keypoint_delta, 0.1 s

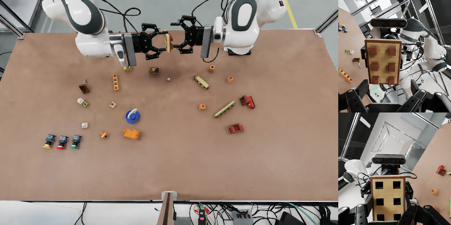R -22 509 502, 99 6 13, 1 87 -49, 64. L -5 516 540, -99 4 10, 1 -90 45, 86. Camera 928, -2 94 33, 100 2 0

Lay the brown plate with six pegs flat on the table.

R500500500501535481500464520 L484507492498510498502499496
